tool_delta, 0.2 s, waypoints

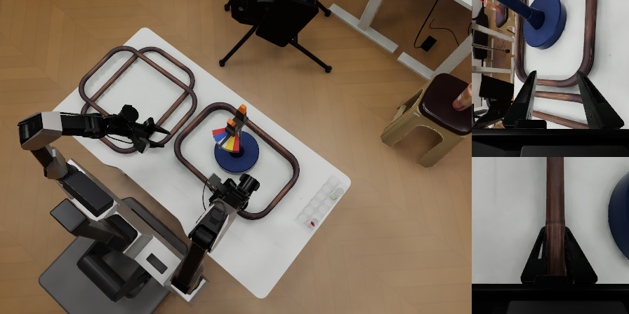R -89 1404 333, -54 70 46, 66 1 75, 19. L -264 1265 482, 82 57 -8, -50 63 -60, 52. Camera 1435, 0 95 31, 100 0 0

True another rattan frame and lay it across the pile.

R500500500500500500481 L517500516502502503499
